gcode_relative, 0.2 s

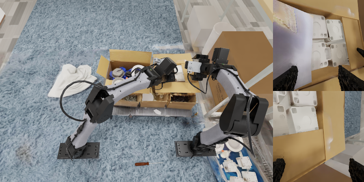R 428 -327 154, 65 26 -72, 75 -9 65, 93. L 373 -176 141, 51 -48 -72, -11 -86 49, 61. Camera -93 24 845, 47 -3 -88, -2 -100 2

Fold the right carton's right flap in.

T1 G91 G1 X-1.8 Y-0.4 Z-1.6 A-0.4 B0.6 C-0.2 S93.9
T2 G91 G1 X0.6 Y0.4 Z0.2 A0.9 B0.8 C-0.2 S61.1
